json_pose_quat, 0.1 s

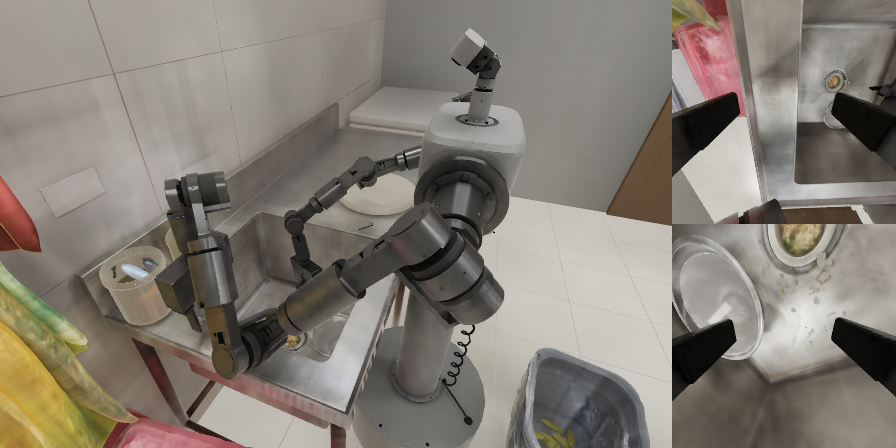R 403 32 111, -25 9 -96, 80 -54 -26, 94. L 482 417 442, 2 -3 -100, -1 -100 3, 94. Camera 9 804 1052, 31 -76 -56, -93 -38 0
{"right": {"position": [0.403, 0.032, 0.111], "rotation": [0.100, -0.873, -0.469, 0.090], "gripper": 0.094}, "left": {"position": [0.482, 0.417, 0.442], "rotation": [0.016, 1.000, -0.004, 0.012], "gripper": 0.094}}

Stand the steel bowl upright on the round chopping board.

{"right": {"position": [0.384, 0.052, 0.105], "rotation": [0.103, -0.856, -0.502, 0.065]}, "left": {"rotation": [0.015, 1.000, -0.003, 0.012]}}
